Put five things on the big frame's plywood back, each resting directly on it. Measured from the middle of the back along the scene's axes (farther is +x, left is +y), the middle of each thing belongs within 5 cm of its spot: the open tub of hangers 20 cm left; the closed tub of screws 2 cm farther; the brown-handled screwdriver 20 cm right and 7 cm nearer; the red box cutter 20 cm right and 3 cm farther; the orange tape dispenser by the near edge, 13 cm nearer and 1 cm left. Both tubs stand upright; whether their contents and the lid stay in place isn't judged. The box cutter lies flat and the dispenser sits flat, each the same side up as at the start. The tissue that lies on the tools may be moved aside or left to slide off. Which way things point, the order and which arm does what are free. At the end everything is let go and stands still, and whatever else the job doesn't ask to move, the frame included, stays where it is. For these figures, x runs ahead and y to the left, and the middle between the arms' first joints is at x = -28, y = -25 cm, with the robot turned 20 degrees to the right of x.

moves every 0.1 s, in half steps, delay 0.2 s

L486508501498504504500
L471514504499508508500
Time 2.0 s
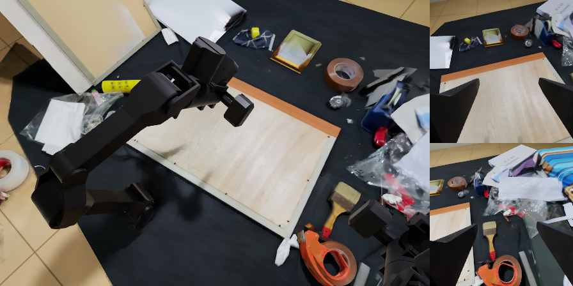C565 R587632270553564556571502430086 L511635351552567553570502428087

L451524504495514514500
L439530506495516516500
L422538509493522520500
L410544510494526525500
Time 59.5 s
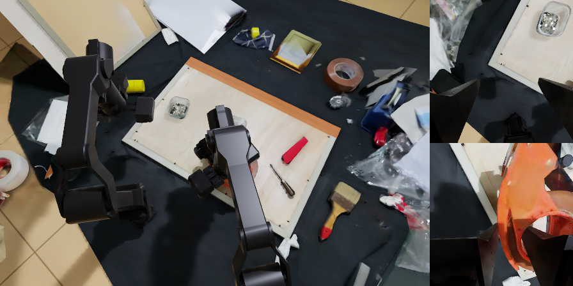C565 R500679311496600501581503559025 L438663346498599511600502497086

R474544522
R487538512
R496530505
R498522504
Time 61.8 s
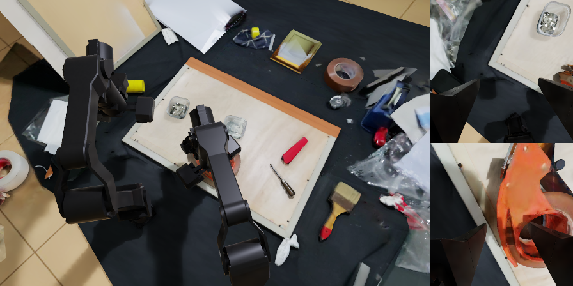C565 R494689317496600502580502560060 L438663346498599511600502497086

R512414483504504499500
R520408467504508499500
R544428432507510500500
R562446403507510500500
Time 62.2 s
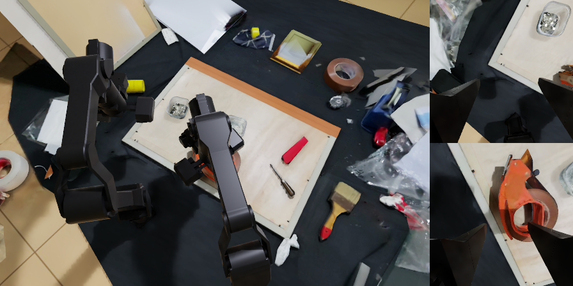C565 R495673314495600504581502559060 L438663346498599511600502497086

R572474389507510500500
R573486388508510501500
R575498384507510500500
R572500389508510501500
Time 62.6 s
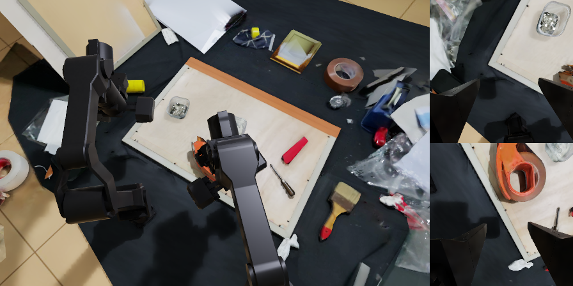C565 R508665293496600508585499552060 L438663346498599511600502497086

R563500400507510500500
R557500410507508500500
R546500428506506501500
R539500438506506501500
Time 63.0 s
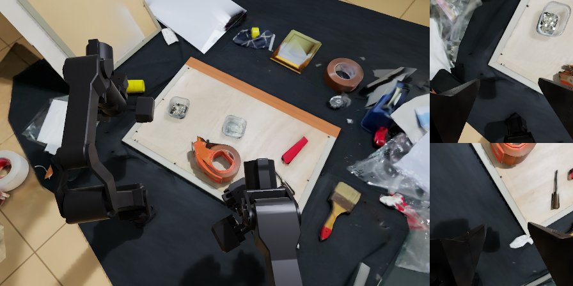C565 R521664272497599514589496546060 L438663346498599511600502497086

R526498455
R520500467
R509500486
R504500495
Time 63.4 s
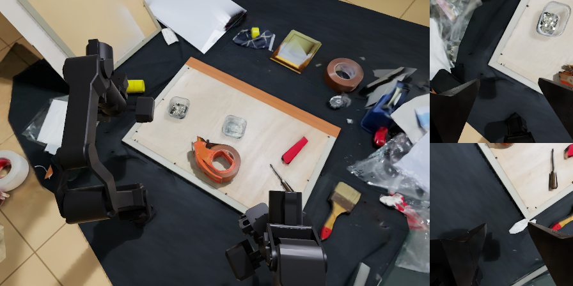C565 R527664263496599517590496544060 L438663346498599511600502497086

hold
hold
hold
hold
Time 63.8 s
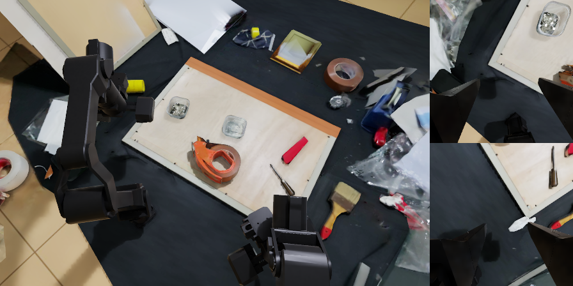C565 R527664262496599517590496544060 L438663346498599511600502497086

hold
hold
hold
hold
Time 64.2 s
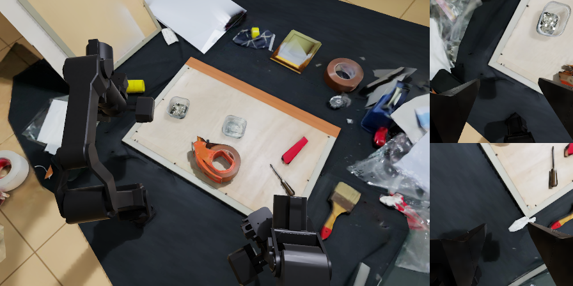C565 R527664262496598517590496544060 L438663346498599511600502497086

hold
hold
hold
hold
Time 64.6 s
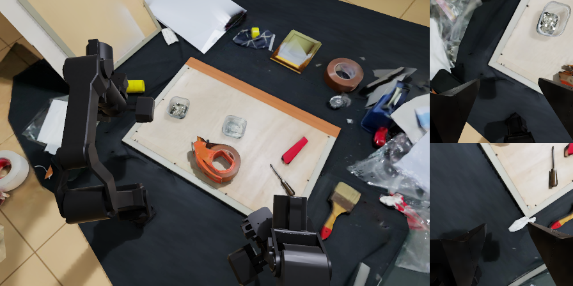C565 R527664262496598517590496544060 L438663346498599511600502497086

hold
hold
hold
hold
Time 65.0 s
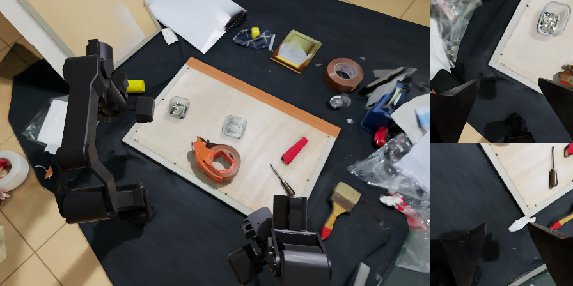C565 R527664262496598517590496544060 L438663346498599511600502497086

done
